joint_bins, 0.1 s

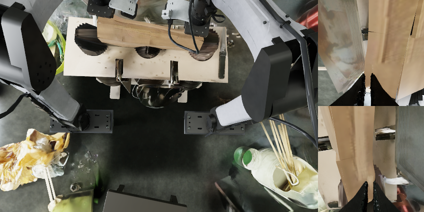R joints 18 95 71 -62 -1 -64, 293 -134 546, 6 3 -100, 99 -15 5, 9. L joints -18 105 85 -67 -4 79, 338 132 554, 6 5 -100, -99 14 -6, 9. Camera -9 -17 1144, 9 -3 -100, 1 -100 3

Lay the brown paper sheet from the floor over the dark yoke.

128 129 128 128 129 128 0 129 129 127 129 130 129 0
